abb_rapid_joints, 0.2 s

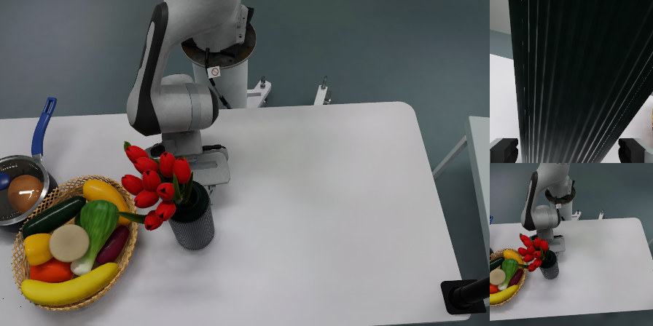R joints 37 31 -23 -127 160 141 -126, 581 143 78, 79 36 -50, 50 -84 19, 78. Camera 894 368 967, -45 -13 -88, -30 96 1
MoveAbsJ [36.9,30.8,-23.1,-127.3,160.2,140.9,-125.5], vmax, fine, tool0;
g_MoveTo 77.8;

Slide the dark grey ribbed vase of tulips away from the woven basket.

MoveAbsJ [34.0,33.3,-21.6,-123.5,145.8,137.7,-119.6], vmax, fine, tool0;
